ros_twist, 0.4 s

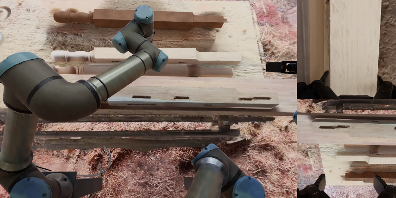R 377 -438 426, 49 0 -87, 1 100 0, 87. L 641 -16 38, 0 0 -100, 100 0 0, 77. Camera 65 -20 1008, 33 -1 -94, -1 -100 1

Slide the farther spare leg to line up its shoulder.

right_twist: {linear: {x: 0.000, y: 0.000, z: 0.000}, angular: {x: 0.00, y: 0.00, z: 0.00}}
right_gripper: {position: 0.087}
left_twist: {linear: {x: 0.007, y: -0.001, z: 0.057}, angular: {x: 0.01, y: 0.67, z: 0.00}}
left_gripper: {position: 0.088}
